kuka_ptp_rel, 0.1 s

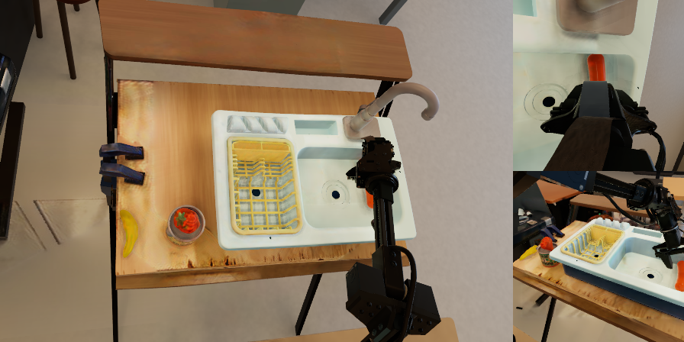R joints -20 26 -8 -28 60 -13, 381 -208 47, 4 -47 -88, 7 -88 47, 37. Camera 141 253 738, 32 -29 -90, -8 -96 28

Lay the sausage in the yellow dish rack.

PTP_REL {A1 -0.41, A2 0.94, A3 -0.03, A4 -0.18, A5 -0.89, A6 0.13}
GRIP(36.8)
